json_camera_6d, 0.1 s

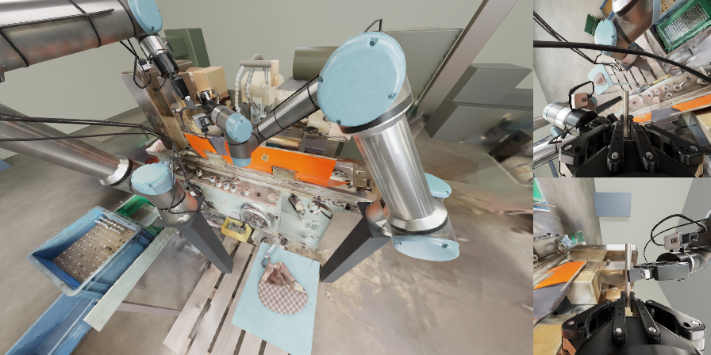R -270 -310 631, -62 -54 57, -4 -71 -71, 12. L -310 -298 609, 42 80 43, -53 -16 83, 11. Camera 881, -4 -70 -71
{"right": {"position": [-0.270, -0.310, 0.631], "rotation": [-0.783, 0.464, -0.415, -0.043, -0.706, -0.707], "gripper": 0.012}, "left": {"position": [-0.310, -0.298, 0.609], "rotation": [-0.735, 0.579, -0.353, -0.529, -0.164, 0.833], "gripper": 0.011}}

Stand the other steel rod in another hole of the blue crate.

{"right": {"position": [-0.269, -0.310, 0.631], "rotation": [-0.782, 0.465, -0.415, -0.043, -0.705, -0.708], "gripper": 0.000}, "left": {"position": [-0.310, -0.298, 0.609], "rotation": [-0.734, 0.579, -0.354, -0.530, -0.163, 0.832], "gripper": 0.036}}
